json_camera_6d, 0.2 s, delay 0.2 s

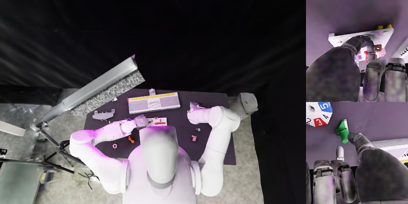R 301 66 1335, 1 40 92, -51 79 -34, 27, tips -44 -78 198, -43 -112 198, -26 -79 97, -5 -80 91, 14 -85 82. L -47 178 1314, 21 22 95, 71 -70 0, 0, tips -35 98 185, -37 104 187, -22 83 95, -3 85 90, 15 90 78. Camera 1301, -1 -40 -91
{"right": {"position": [0.301, 0.066, 1.335], "rotation": [0.859, 0.467, -0.209, -0.512, 0.789, -0.339], "gripper": 0.027, "thumb": [-0.044, -0.078, 0.198], "index": [-0.043, -0.112, 0.198], "middle": [-0.026, -0.079, 0.097], "ring": [-0.005, -0.080, 0.091], "little": [0.014, -0.085, 0.082]}, "left": {"position": [-0.047, 0.178, 1.314], "rotation": [-0.669, -0.679, 0.304, 0.713, -0.701, 0.004], "gripper": 0.000, "thumb": [-0.035, 0.098, 0.185], "index": [-0.037, 0.104, 0.187], "middle": [-0.022, 0.083, 0.095], "ring": [-0.003, 0.085, 0.090], "little": [0.015, 0.090, 0.078]}}

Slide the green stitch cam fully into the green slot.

{"right": {"position": [0.301, 0.069, 1.341], "rotation": [0.861, 0.464, -0.206, -0.508, 0.791, -0.340], "gripper": 0.029, "thumb": [-0.044, -0.078, 0.198], "index": [-0.043, -0.112, 0.198], "middle": [-0.026, -0.079, 0.097], "ring": [-0.005, -0.080, 0.091], "little": [0.014, -0.085, 0.082]}, "left": {"position": [-0.046, 0.178, 1.314], "rotation": [-0.668, -0.679, 0.304, 0.713, -0.701, 0.002], "gripper": 0.000, "thumb": [-0.035, 0.097, 0.186], "index": [-0.037, 0.104, 0.187], "middle": [-0.022, 0.083, 0.095], "ring": [-0.003, 0.085, 0.090], "little": [0.015, 0.090, 0.078]}}
